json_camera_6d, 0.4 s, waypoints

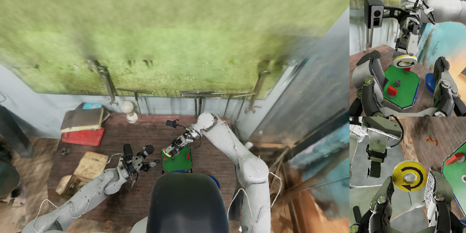R -31 177 1032, -79 60 13, 31 20 93, 51. L -94 182 991, 86 -51 8, 41 58 -70, 77. Camera 1211, 2 -49 -87
{"right": {"position": [-0.031, 0.177, 1.032], "rotation": [-0.534, -0.774, 0.340, 0.308, 0.197, 0.931], "gripper": 0.051}, "left": {"position": [-0.094, 0.182, 0.991], "rotation": [-0.312, -0.636, -0.706, 0.409, 0.581, -0.704], "gripper": 0.077}}

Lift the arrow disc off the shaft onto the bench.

{"right": {"position": [-0.034, 0.169, 1.018], "rotation": [-0.383, -0.758, 0.528, 0.247, 0.467, 0.849], "gripper": 0.010}, "left": {"position": [-0.094, 0.182, 0.991], "rotation": [-0.313, -0.636, -0.705, 0.408, 0.580, -0.705], "gripper": 0.076}}
